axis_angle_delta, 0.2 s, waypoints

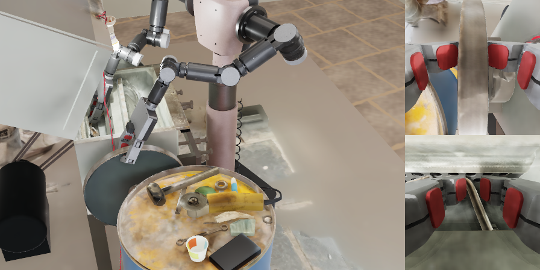R 523 -397 -116, 35 -21 -91, -44 -90 4, 24. L 665 165 73, 43 -20 -88, -41 -91 1, 11. Base. Head -10 60. Camera 1368 1568 1378, -49 -62 -61, -78 62 0

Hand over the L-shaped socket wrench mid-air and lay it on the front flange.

right position: 0.0 0.0 -0.1; rotation: 0.45 0.20 -0.87 0.1; gripper: 2.4
left position: 0.2 -0.2 0.0; rotation: -0.18 -0.98 0.05 0.5; gripper: 1.0
base: 0.0 0.0 0.1
